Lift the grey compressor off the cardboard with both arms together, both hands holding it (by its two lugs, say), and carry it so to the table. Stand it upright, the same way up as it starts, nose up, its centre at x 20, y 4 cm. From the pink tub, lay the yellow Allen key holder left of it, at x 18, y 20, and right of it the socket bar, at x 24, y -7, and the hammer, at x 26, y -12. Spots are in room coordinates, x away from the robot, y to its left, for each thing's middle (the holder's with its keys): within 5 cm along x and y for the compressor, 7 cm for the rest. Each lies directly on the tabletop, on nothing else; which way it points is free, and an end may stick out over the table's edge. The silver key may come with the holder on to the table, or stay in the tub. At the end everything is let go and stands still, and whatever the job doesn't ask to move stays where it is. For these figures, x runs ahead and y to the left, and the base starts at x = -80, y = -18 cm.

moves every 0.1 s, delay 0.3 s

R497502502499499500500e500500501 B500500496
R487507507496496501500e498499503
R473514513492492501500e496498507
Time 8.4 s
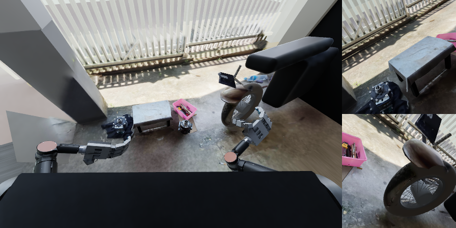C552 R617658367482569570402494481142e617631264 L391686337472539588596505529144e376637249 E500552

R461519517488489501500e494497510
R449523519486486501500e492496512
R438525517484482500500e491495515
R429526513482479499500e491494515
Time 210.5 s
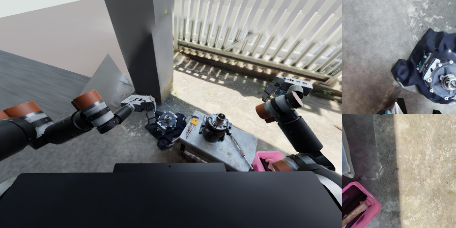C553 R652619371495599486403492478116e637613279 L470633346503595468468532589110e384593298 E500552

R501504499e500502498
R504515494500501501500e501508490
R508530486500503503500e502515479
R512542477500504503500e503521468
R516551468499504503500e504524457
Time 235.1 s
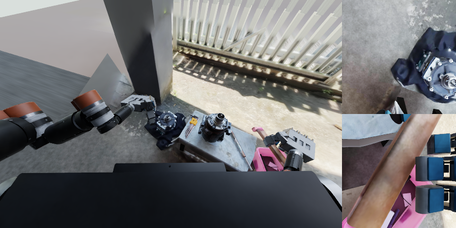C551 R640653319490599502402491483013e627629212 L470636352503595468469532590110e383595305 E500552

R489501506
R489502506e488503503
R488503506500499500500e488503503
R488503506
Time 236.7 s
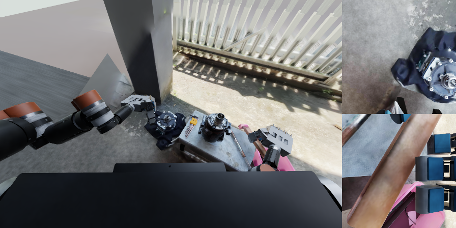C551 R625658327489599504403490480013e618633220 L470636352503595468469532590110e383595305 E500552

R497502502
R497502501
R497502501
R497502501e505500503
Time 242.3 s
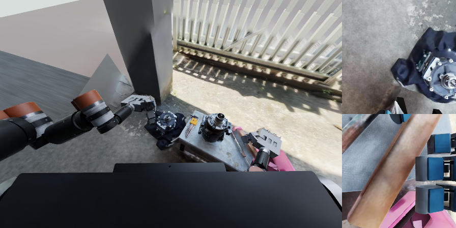C551 R621668328489599504403490478013e620633222 L470636352503595468469532590110e383595305 E500552

R499501500500500501514
R499501500500500500512
R498501499500500500516
R498500499500500500513
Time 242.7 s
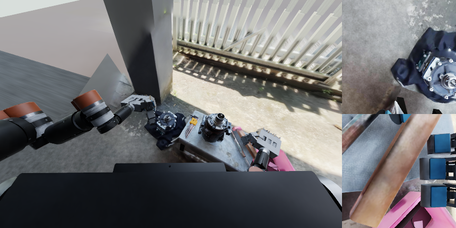C551 R620669328488599504403489477023e620633222 L470636352503595468469532590110e383595305 E500552

R499500499500500500512
R499500500500500500508
hold
hold
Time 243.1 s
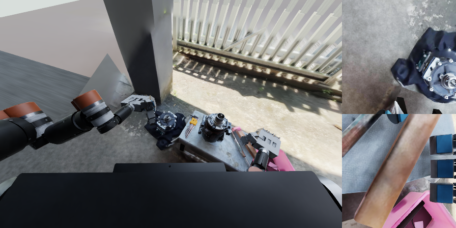C551 R620669328488599504403490477042e620633222 L470636352503595468469532590110e383595305 E500552

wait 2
R500495500500500500506
R501489500500500500505
R501488500
R500488501500500500509
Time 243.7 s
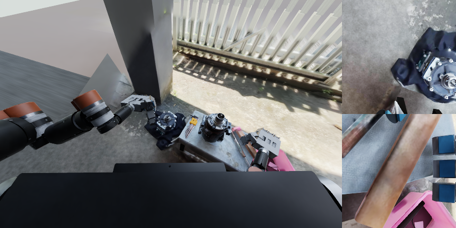C551 R620668328489599504403490477047e620633222 L470636352503595468469532590110e383595305 E500552

R500487501500500500509
R501486501
R501487501
R501487501
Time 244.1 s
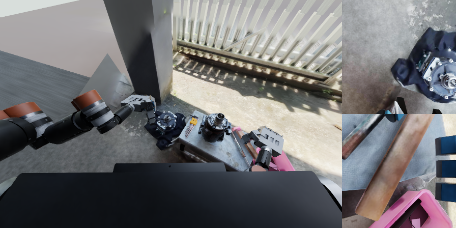C551 R620663328489599503403490477055e619633222 L470636352503595468469532590110e383595305 E500552

R501487500
R500492500
R500492501500500500505
R500488501500500500505
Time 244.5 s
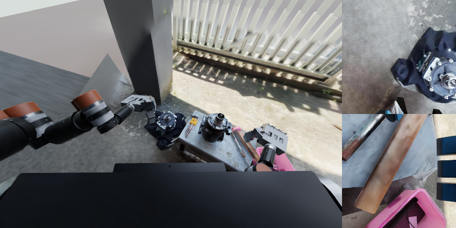C551 R620657328489599503403490477057e618633223 L470636352503595468469532590110e383595305 E500552

R500487501
R500494500
R500499500
hold
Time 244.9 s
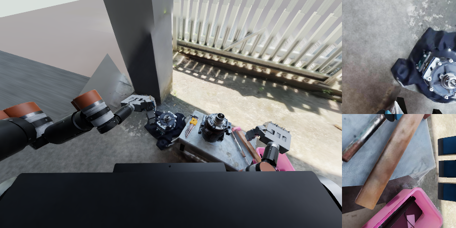C551 R620653328489599503403490477060e618634224 L470636352503595468469532590110e383595305 E500552

hold
R498496500501501501511
R496492499502501502511
R495490498502501502525
R494489498503502503522
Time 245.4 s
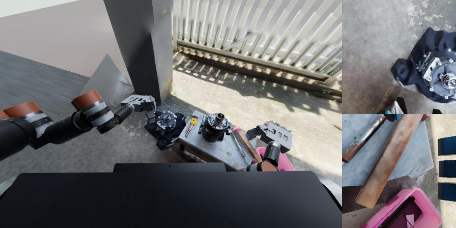C551 R620651328488599504403490478063e617634224 L470636352503595468469532590110e383595305 E500552

R493489498503502503509
R496494498
R496493499501500502521
R494490499502501503521e500501504
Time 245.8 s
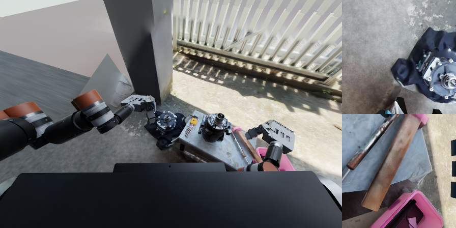C551 R618647328485599508403487480090e615634224 L470636352503595468469532590110e383595305 E500552

R493489498503502503508e500501505
R496493499
R496493499502500501521
R495489498503501502521
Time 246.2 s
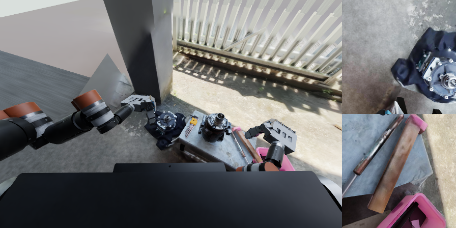C551 R616643327482598511403484481109e613634225 L470636352503595468469532590110e383595305 E500552

R494489498502502503509
R496494499
R496494500502500501511e503501505
R496492499502501502511e503501506
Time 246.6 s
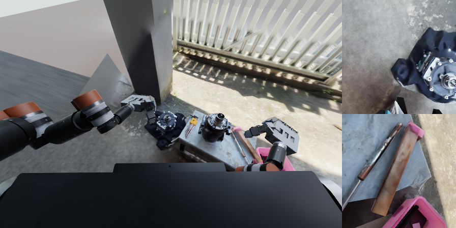C551 R614639326479597515403482482129e612634226 L470636352503595468469532590110e383595305 E500552

R498495499501501501505
hold
hold
hold
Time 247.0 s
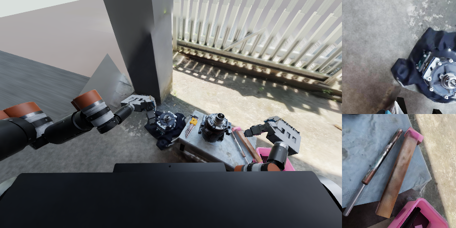C551 R612636326477596517404480483138e611634227 L470636352503595468469532590110e383595305 E500552

R507507502498500499500e505500499
R529524505493501495500e516500498
R558543506488503492500e529499496
R585555501485506492500e538497494
R605555492484509494500e542494494
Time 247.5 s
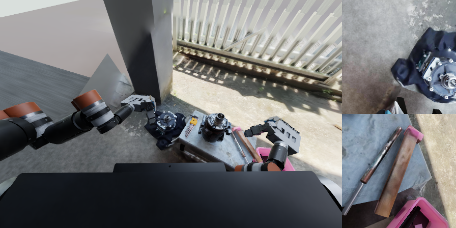C551 R616639326479597514403481484138e613634227 L470636352503595468469532590110e383595305 E500552

R613549482485512497500e542492494
R607536476489513499500e537491494
R585522476493511500500e529491495
R552511483496507500500e517494497
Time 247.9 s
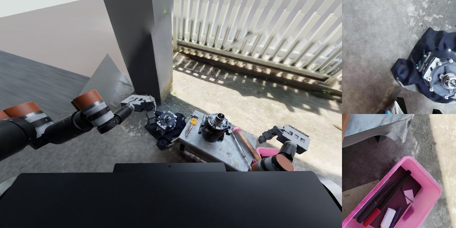C551 R654662325488599493401488497139e628633225 L470636352503595468469532590110e383595305 E500552

R519503494e506498499
R504500499
hold
hold
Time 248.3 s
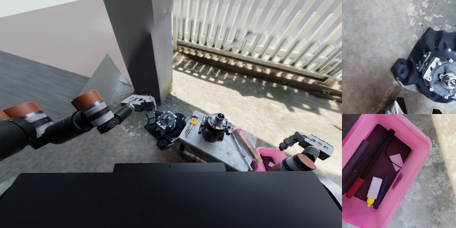C551 R684671317486598485401488511139e639630223 L470636352503595468469532590110e383595305 E500552

hold
hold
hold
hold
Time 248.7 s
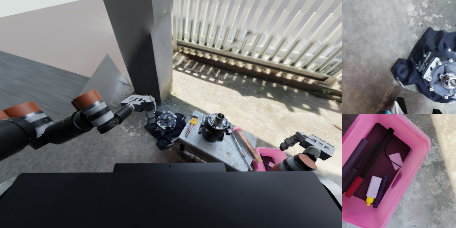C551 R684671317486598485401488511139e639630223 L470636352503595468469532590110e383595305 E500552

hold
hold
hold
hold
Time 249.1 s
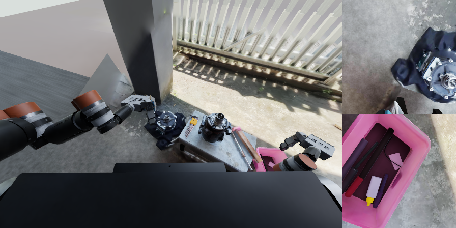C551 R684671317486598485401488511139e639630223 L470636352503595468469532590110e383595305 E500552

hold
hold
hold
hold
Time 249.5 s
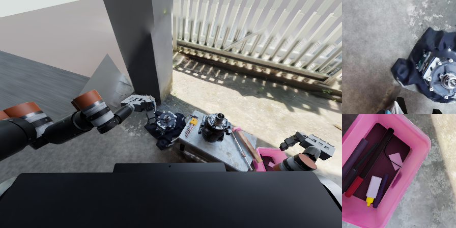C551 R684671317486598485401488511139e639630223 L470636352503595468469532590110e383595305 E500552

done
